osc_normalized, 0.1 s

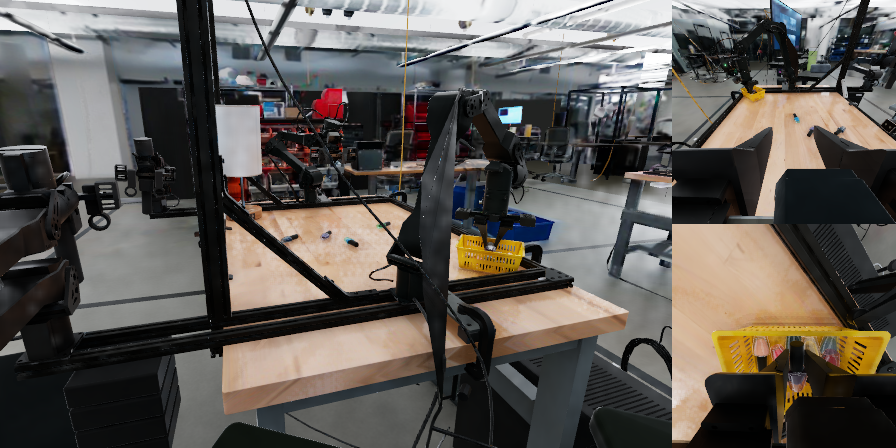R 294 -326 51, -2 -2 -100, 74 -67 0, 16. L 53 210 215, -1 -97 -25, -100 1 0, 45. Camera -321 -1032 351, 27 92 -27, 96 -28 0

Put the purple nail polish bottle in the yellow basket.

[0.003, -0.003, 0.001, -0.002, -0.004, -0.003, 0.29, 0.000, 0.000, 0.000, 0.000, 0.000, 0.000, -0.15]
